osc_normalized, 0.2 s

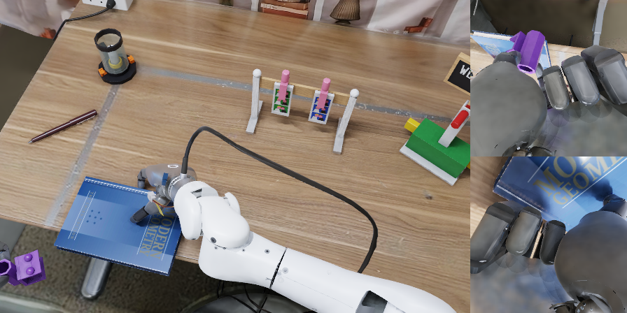R 397 330 20, -25 37 -90, -97 -14 21, 73, tips -54 -122 236, -52 -209 236, -11 -138 135, 9 -142 131, 21 -151 119. L 186 497 116, 18 -60 -78, 85 50 -19, 25, tips -52 154 228, -52 190 228, -18 148 133, 0 151 127, 13 162 117. Camera 28 57 903, 51 11 -86, 20 -98 0

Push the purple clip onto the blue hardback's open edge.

[0.000, 0.000, 0.000, 0.000, 0.000, 0.000, -0.56, 0.000, 0.000, 0.000, 0.000, 0.000, 0.000, 0.000, 0.000, 0.000, 0.000, 0.000, 0.000, 0.000, 0.000, 0.000, -0.104, -0.059, -0.042, -0.041, 0.058, 0.206, 1.00, 0.000, 0.000, 0.000, 0.000, 0.000, 0.000, 0.000, 0.000, 0.000, 0.000, 0.000, 0.000, 0.000, 0.000, 0.000]
